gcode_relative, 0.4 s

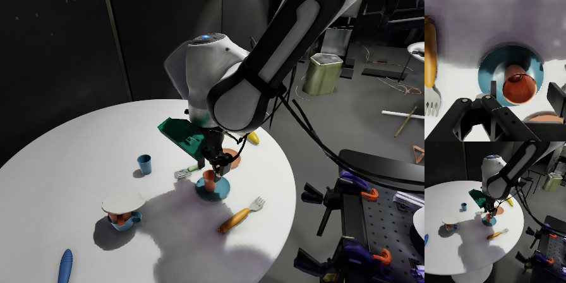R 558 6 65, 1 0 -100, 87 -49 1, 63. Camera 390 455 533, 27 -75 -60, -94 -33 0

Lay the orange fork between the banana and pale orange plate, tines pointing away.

G91 G1 X-40.1 Y34.8 Z13.3 A0.2 B0.0 C-1.2 S45.4
